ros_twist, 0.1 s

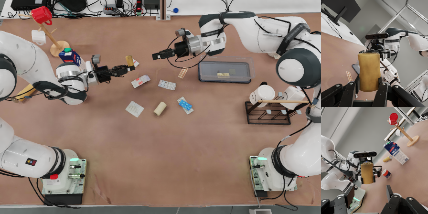R 493 63 230, -22 97 -10, 67 7 -74, 68. L 443 172 217, 28 -96 -3, -67 -22 70, 37. Camera -85 18 1038, 36 1 -93, 0 -100 -2

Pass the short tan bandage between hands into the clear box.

right_twist: {linear: {x: -0.012, y: 0.098, z: -0.006}, angular: {x: 0.16, y: -0.04, z: 0.07}}
right_gripper: {position: 0.068}
left_twist: {linear: {x: -0.004, y: -0.003, z: -0.008}, angular: {x: 0.00, y: 0.00, z: 0.00}}
left_gripper: {position: 0.000}
